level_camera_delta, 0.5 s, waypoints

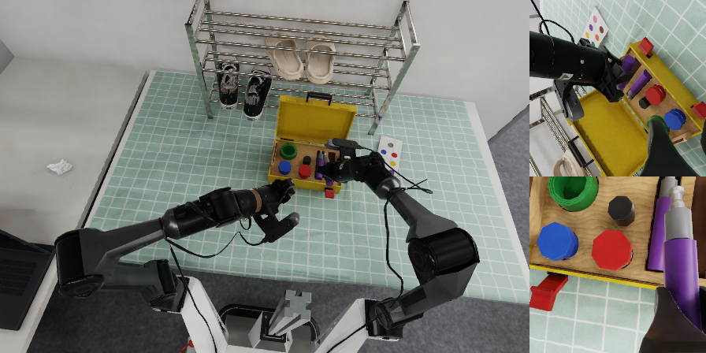R 220 789 468, -18 89 41, 98 20 0, 21. L 67 654 326, 59 66 46, -65 73 -20, 31. Camera 910, 2 87 50, 100 -3 0

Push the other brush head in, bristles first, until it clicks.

R524520544499517483479 L500500500499500501501
